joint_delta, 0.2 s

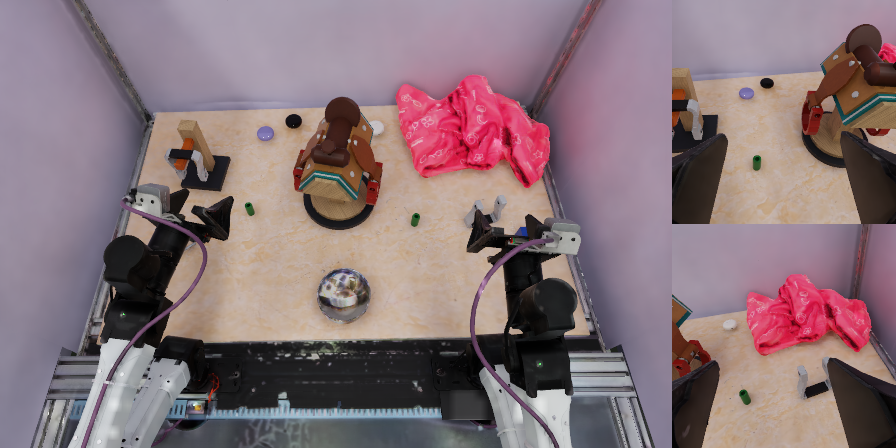R joints 3 7 28 -13 6 7, 214 -308 295, 99 -6 13, -4 -99 -14, 91. L joints -8 27 31 1 8 -9, 268 237 296, 96 -28 7, -28 -95 14, 90. Camera -161 -26 951, 49 2 -87, 0 -100 -3

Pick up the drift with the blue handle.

R533536513494491476460 L525509514456508457460
